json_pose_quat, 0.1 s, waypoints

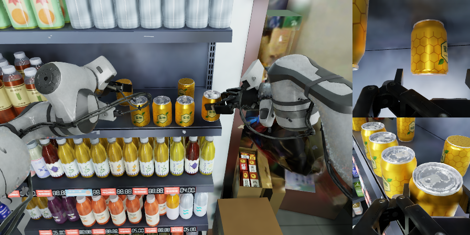R 568 12 78, 29 88 -36, 95 -31 3, 66. L 580 354 94, 87 -3 -49, 4 100 0, 89. Camera -108 2 474, 81 16 -57, 19 -98 0
{"right": {"position": [0.568, 0.012, 0.078], "rotation": [0.324, -0.662, -0.492, -0.463], "gripper": 0.066}, "left": {"position": [0.580, 0.354, 0.094], "rotation": [0.503, 0.015, 0.864, -0.010], "gripper": 0.089}}

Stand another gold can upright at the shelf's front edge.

{"right": {"position": [0.559, 0.018, 0.071], "rotation": [0.331, -0.667, -0.477, -0.467], "gripper": 0.027}, "left": {"rotation": [0.501, 0.015, 0.865, -0.011]}}
